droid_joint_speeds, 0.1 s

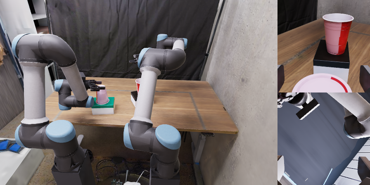R joints -190 -43 43 4 -42 -322, 583 -30 371, -52 85 4, -64 -42 64, 85. L joints -181 -64 138 -229 -146 20, 464 175 213, 50 -83 -23, -86 -52 1, 85. Camera -541 -154 757, 86 6 -51, 7 -100 0

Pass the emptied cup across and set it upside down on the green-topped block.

[0.00, 0.00, 0.00, 0.00, 0.00, 0.00, 0.00, 0.22, -0.58, 0.00, 0.73, -0.20, 0.18, 0.00]
